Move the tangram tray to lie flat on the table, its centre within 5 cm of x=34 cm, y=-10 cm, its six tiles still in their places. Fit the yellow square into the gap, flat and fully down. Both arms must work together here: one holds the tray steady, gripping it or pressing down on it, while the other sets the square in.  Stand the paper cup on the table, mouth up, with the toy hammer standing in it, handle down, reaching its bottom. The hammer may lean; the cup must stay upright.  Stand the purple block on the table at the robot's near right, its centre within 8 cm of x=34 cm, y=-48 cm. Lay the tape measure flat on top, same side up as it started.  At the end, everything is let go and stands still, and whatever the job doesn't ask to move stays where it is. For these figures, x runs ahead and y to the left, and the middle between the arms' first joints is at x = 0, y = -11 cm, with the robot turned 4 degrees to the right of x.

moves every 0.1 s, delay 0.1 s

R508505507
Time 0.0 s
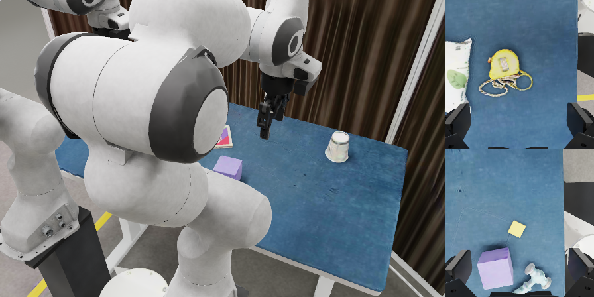C540 R533644435499600498452497412085e478556336 L424643496501600498451499413085e367558393

R517509515
R526514522
R527514523500499500500
R524512521
R524512520
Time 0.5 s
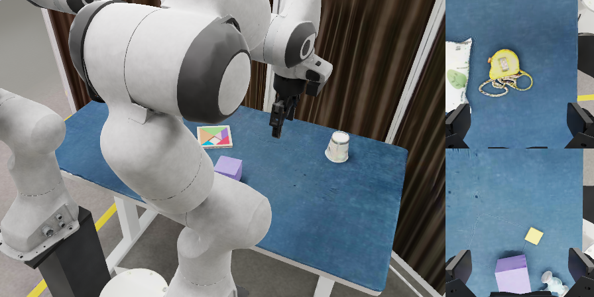C540 R543650445499600498453498412085e485552348 L424643496501600498451499413085e367558393

R526513521
R527514522500499500500
R526513522
R525513522
R525513522500499500500
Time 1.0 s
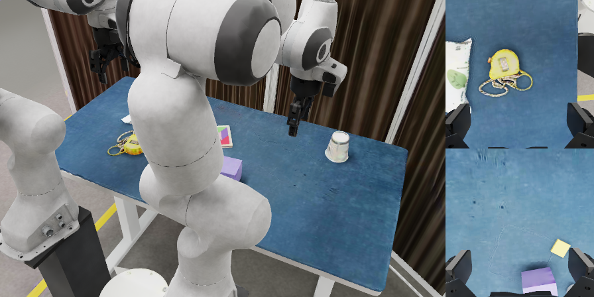C540 R556657455499600499453498412085e495549364 L424643496501600498451499413085e367558393

R525514522
R525514522500499500500
R525513522
R525515523500499500500
R525514523
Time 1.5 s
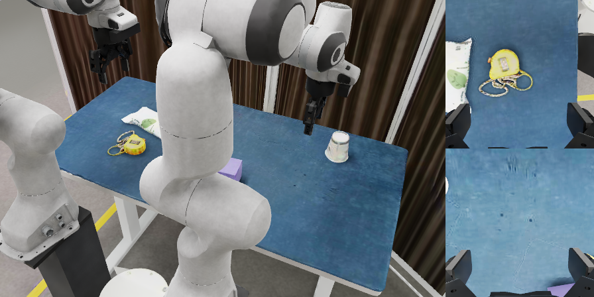C540 R569664466500600498455498411085e505552380 L424643496501600498451499413085e367558393

R525514522501499500500
R525514522
R525515522
R524515522
R524516522500499500500
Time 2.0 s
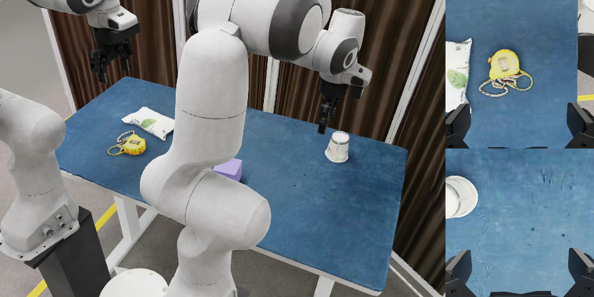C540 R581672477500600499455499411085e514558393 L424643496501600498451499413085e367558393

R525515522
R524515522500499500500
R523515521
R520514518500499501500
R516512515
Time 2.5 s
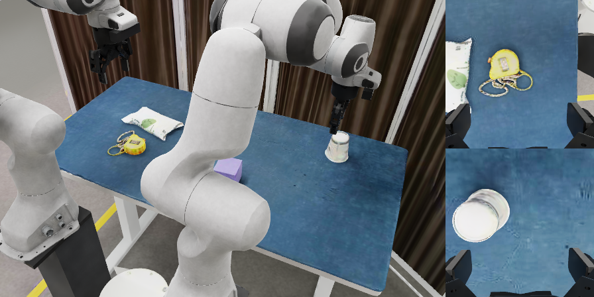C540 R593680488501600499457500410085e522566404 L424643496501600498451499413085e367558393

R513510512
R508507508
R506506507
R505506505
R505506506
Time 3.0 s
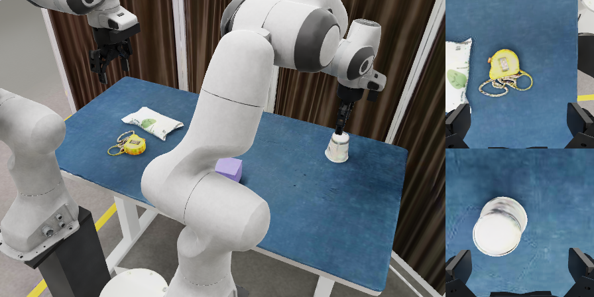C540 R598683492500600500457500410085e526571409 L424643496501600498451499413085e367558393

R505506505
R504505504501499500500
R504505504
R504506504
R502505504
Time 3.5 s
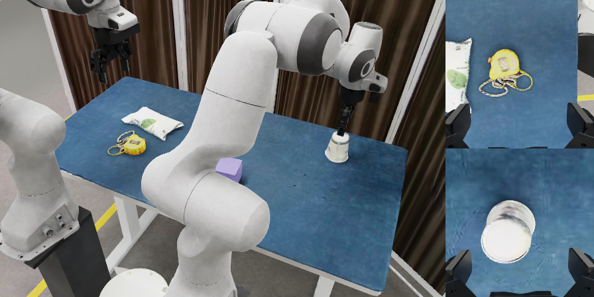C540 R600686493501600500457500410085e528573411 L424643496501600498451499413085e367558393

R501503502
hold
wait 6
R502505505
R505510510
R505516509
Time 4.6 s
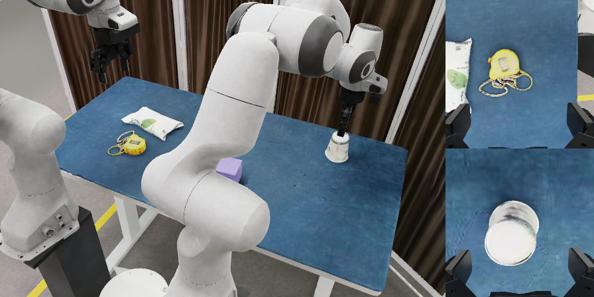C540 R601688495500600501458501409085e529575412 L424643496501600498451499413085e367558393

R502517504
R500515500
R500514500
R501510500
R501509500
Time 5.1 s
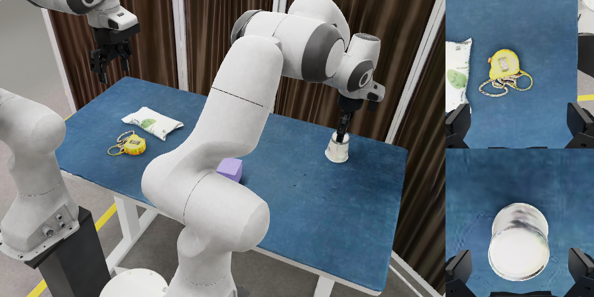C540 R601696496500600500458500409085e531580415 L424643496501600498451499413085e367558393

R500508501
R500510501
R500508500
R501505500
R500504500
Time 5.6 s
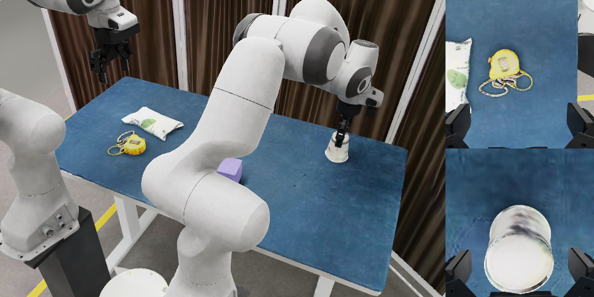C540 R601699496500600500458500409085e532582417 L424643496501600498451499413085e367558393

R500507500
R500509501
R500505501
hold
R501499500500500500460
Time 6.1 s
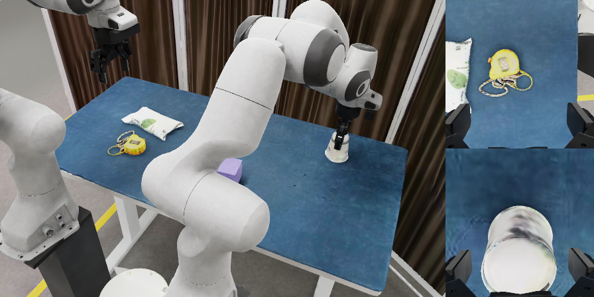C540 R601702496500600500458500409085e533582417 L424643496501600498451499413085e367558393

R500500499500500500460
R500501499499500500460
R499501500500500500460
R500501500500500500460
R500501500500500500460
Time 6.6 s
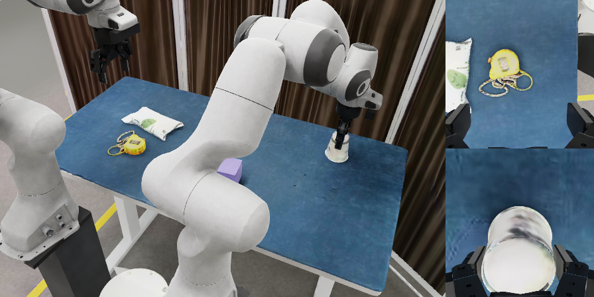C540 R601702496500600500458500409057e533582417 L424643496501600498451499413085e367558393

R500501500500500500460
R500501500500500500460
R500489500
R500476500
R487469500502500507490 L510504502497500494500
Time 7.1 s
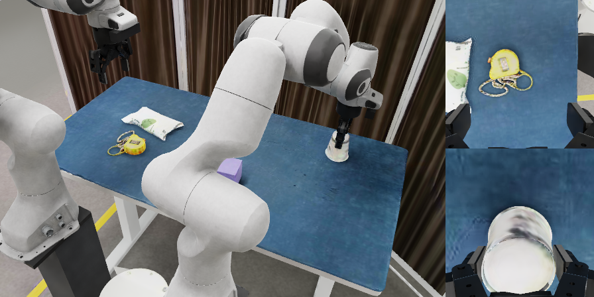C540 R602698497500600501458501409057e533581416 L424643496501600498451499413085e367557395

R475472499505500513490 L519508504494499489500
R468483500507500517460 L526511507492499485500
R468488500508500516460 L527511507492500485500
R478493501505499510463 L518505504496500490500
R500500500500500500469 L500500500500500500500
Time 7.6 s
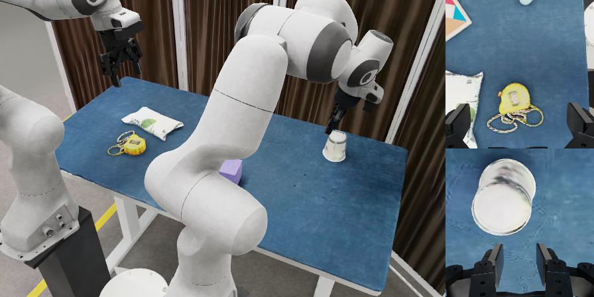C540 R588688497476596511458500409022e533575410 L434647498522597487452499412085e367554402

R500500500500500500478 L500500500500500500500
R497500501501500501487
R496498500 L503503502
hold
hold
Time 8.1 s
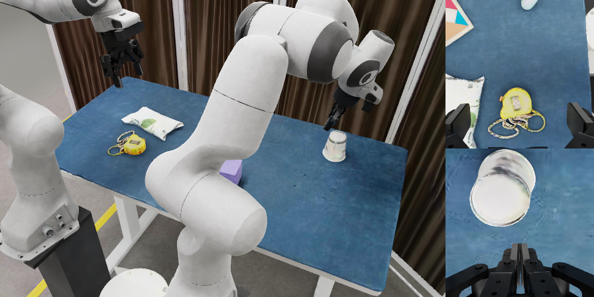C540 R588687498476596512458501409001e533575409 L434647498522597487452499412085e367554403

hold
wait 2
R504502499498500497540
R509503499497500494540
R511504500496500493540
R511504500496500494540
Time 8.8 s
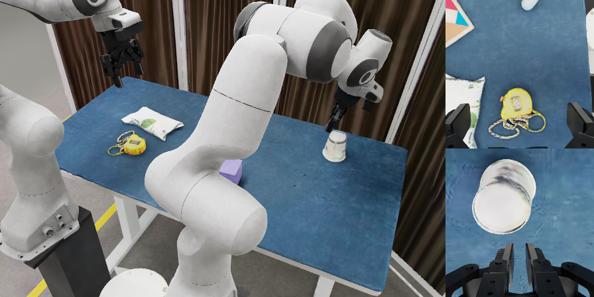C540 R591688497482598509458501409021e532575410 L435647498522597487452499412085e367554403

R512504500496501494540
R512503500497501493540
R511503500497500493540
R511503500497500493539
R511505499496500493531
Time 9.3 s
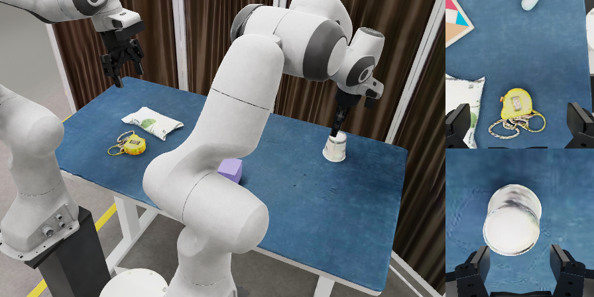C540 R596690497494600503458500409062e531576412 L435647498522597487452499412085e367554403

R511506500496500492522
R507513500497501495515
R504517501499501499506
R504514499
R503510501
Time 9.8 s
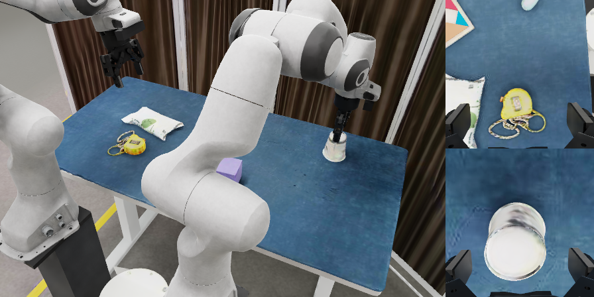C540 R599696496500600499457499410085e531579415 L435647498522597487452499412085e367554403

R500508501
R499510501
R500508501
R500505501
R500505501
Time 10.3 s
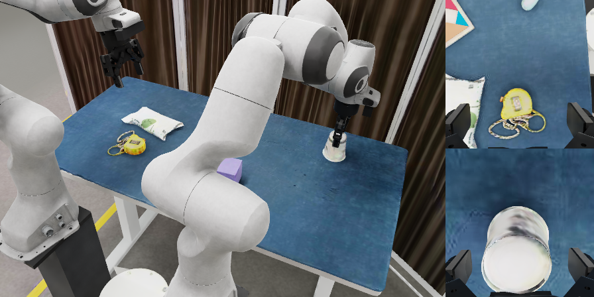C540 R599700497500600499458499409085e532581417 L435647498522597487452499412085e367554403

R500508501
R501509501
R501505501
hold
hold
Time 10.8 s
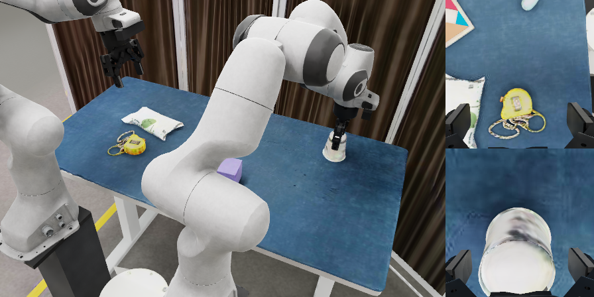C540 R599702497500600499458499409085e532582417 L435647498522597487452499412085e367554403

R500500500500500500460
R500501500500500500460
R500501500500500500460
R500502500500500500460
R500501500500500500460
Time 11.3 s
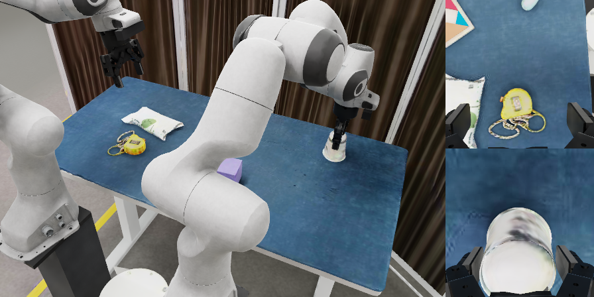C540 R599702497500600499458500409058e532582417 L435647498522597487452499412085e367554403

R500502500500500500460
R500501500500500500460
R500501500500500500460
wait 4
R500489500
R500476500
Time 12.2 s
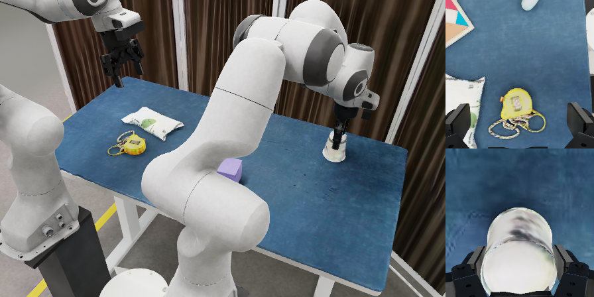C540 R600702497500600500458500409058e532581416 L435647498522597487452499412085e367554403

R488468500503500507490
R476470499506500513490
R468481499508500516490
R467485499507500516490
R477490501504499510490
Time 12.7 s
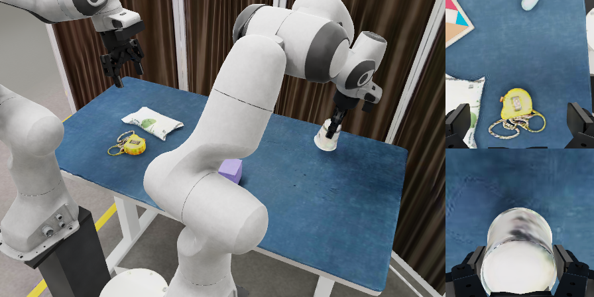C540 R588690497480597509457499410058e532575410 L435647498522597487452499412085e367553404

R478489501505500510490 L509504502497500495500
R472490501507500513490 L519508504495499489500
R477491499505500510490 L515507504496500491500
R479490499504500509490 L516507504496500491500
R469489501506500513490 L522505503494499487500
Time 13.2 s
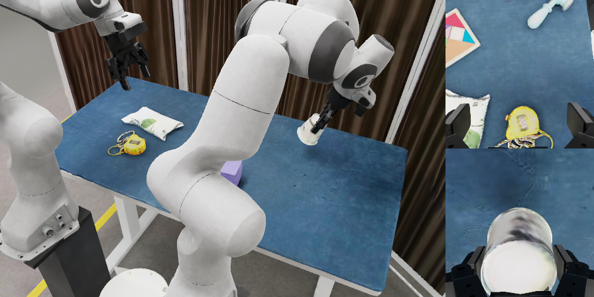C540 R577686498463591517457500410058e533572406 L441650499534592482453500412085e369552411

R474491500505500511490 L518507505495500489500
R479491498505500510490 L517510506495500490500
R470489501506500513490 L523505504494499487500
R475492501505500510490 L518505504495500489500
R478492499505500509490 L517510505495500490500
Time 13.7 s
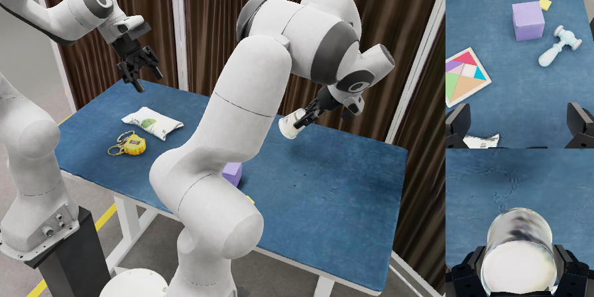C540 R563682498444579526457499410058e533571403 L451654501552581472453500412085e372550421

R470489501507500513490 L524505505494499486500
R475492500505500511490 L518506504495499489500
R478493498505500510490 L517509505495500490500
R471489501506500513490 L523504505494500486500
R475492500505500510490 L518505505495500488500
